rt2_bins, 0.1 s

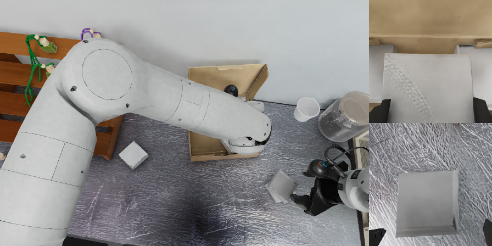R 288 -264 122, 18 27 -95, 84 -54 1, 75. L 484 -46 100, 54 13 -83, 25 -97 1, 58. Camera 106 9 815, 40 7 -91, 17 -99 0

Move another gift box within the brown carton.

0 131 132 117 131 125 127 20 137 131 121 128 128 128 88
